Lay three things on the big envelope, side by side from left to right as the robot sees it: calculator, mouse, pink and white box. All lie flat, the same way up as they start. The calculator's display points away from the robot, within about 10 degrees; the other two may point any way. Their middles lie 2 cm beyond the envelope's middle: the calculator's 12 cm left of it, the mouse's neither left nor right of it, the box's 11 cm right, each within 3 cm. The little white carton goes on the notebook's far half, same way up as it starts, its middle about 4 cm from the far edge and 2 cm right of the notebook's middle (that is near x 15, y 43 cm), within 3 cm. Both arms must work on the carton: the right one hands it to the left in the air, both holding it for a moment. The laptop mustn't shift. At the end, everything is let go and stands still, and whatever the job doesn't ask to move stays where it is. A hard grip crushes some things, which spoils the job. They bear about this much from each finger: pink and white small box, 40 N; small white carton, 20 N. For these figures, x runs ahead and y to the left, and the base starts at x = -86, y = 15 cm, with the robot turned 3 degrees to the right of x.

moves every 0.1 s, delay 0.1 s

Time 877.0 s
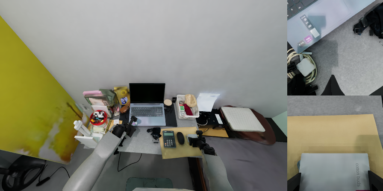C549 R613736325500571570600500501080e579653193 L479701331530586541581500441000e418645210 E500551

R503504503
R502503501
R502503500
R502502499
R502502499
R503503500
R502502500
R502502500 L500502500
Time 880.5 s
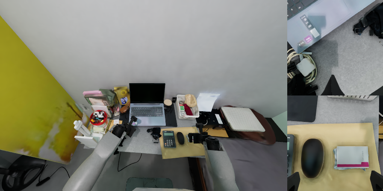C549 R600702319501584555600498502089e575651184 L479701331530586541581500441000e418645210 E500551

R485490493496502502500e409502523
R482493494496502503500e428501519
R484495497497501503500e449500514 L500502500
R488498498499502503500e470500509
R493501500
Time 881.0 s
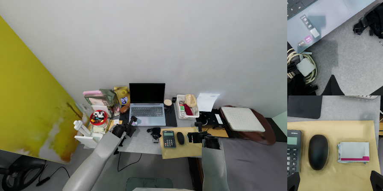C549 R596698318501586551600498503089e555652189 L479701331530586541581500441000e418645210 E500551

R497502500 L500502500
R499503498
R499503498
R500503499
R499503499
R499502499
R498502500
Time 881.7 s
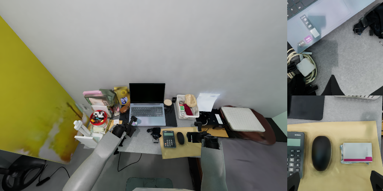C549 R595698318500586551600499501089e553651190 L479701331530586541581500441000e418645210 E500551

R499502500
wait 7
L500502500500500500540
L500502500500500500540
L500502500500500500540
L500502500500500500540
L500502500500500500540
L500502500500500500534
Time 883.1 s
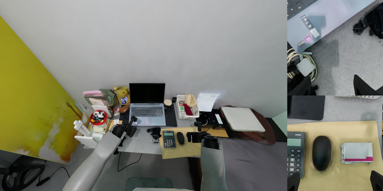C549 R595698318500586551600499501089e553651190 L479701331530586541581500441063e418645210 E500551

L500502500500500500518
L500501500500500500507
hold
hold
R500502500 L499502500
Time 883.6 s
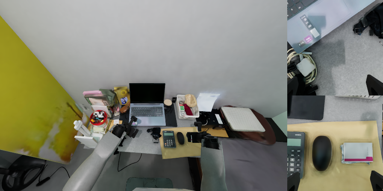C549 R595698318500586551600499501089e553651190 L479701331530586541581500441088e418645210 E500551

L500502500
R500502500 L500502500
hold
hold
R500502500
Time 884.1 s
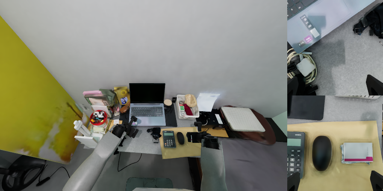C549 R595698318500586551600499501089e553651190 L479701331530586541581500441088e418645210 E500551

hold
hold
hold
hold
hold
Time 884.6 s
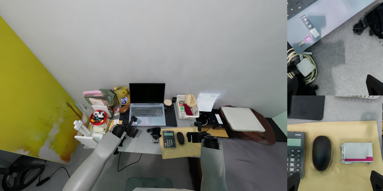C549 R595698318500586551600499501089e553651190 L479701331530586541581500441088e418645210 E500551

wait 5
L500502500
hold
L500502499
hold
L500502500
R499502500 L499503500
L500502500
R499502500
done
